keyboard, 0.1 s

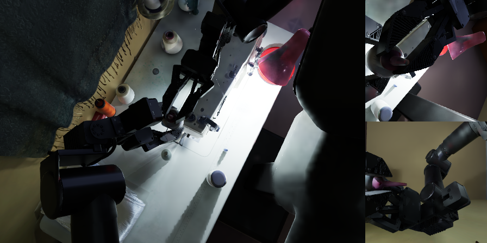R -23 611 128, -45 -13 -88, -89 1 45, 23. L -20 682 128, 63 73 27, 35 5 -94, 47. Camera 1000, 0 98 18, 100 0 0

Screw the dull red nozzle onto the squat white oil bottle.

R> a1 x23 L> a1 x45
